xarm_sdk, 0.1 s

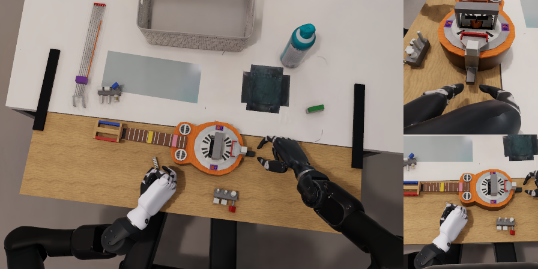R 470 -176 40, -10 73 -68, 99 11 -2, 23, tips -16 96 167, -16 143 177, -33 104 137, -39 104 115, -53 104 115. L 380 97 66, 67 28 -69, 43 -90 5, 24, tips 42 108 148, 41 160 145, 50 116 106, 63 116 91, 86 113 82. Camera 297 -33 1038, 20 3 -98, 14 -99 0
right.set_servo_cartesian([470.4, -175.6, 40.0, -178.1, -47.2, 95.1])
right.set_gripper_position(296)
right.move_thumb(-16.1, 95.5, 167.1)
right.move_index(-15.7, 143.4, 177.3)
right.move_middle(-33.4, 104.2, 136.6)
right.move_ring(-38.9, 104.4, 115.4)
right.move_little(-53.4, 104.1, 114.8)
left.set_servo_cartesian([380.1, 97.0, 65.6, 175.8, -46.6, 28.8])
left.set_gripper_position(341)
left.move_thumb(41.5, 107.7, 147.7)
left.move_index(41.1, 160.1, 145.1)
left.move_middle(50.0, 116.5, 106.4)
left.move_ring(62.6, 115.8, 91.1)
left.move_little(85.6, 113.3, 82.1)

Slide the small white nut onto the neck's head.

right.set_gripper_position(367)
right.move_thumb(-16.1, 95.9, 167.0)
right.move_index(-15.6, 142.7, 177.2)
left.set_servo_cartesian([371.8, 96.6, 44.2, 177.8, -52.8, 27.3])
left.set_gripper_position(337)
left.move_little(85.5, 113.3, 82.0)
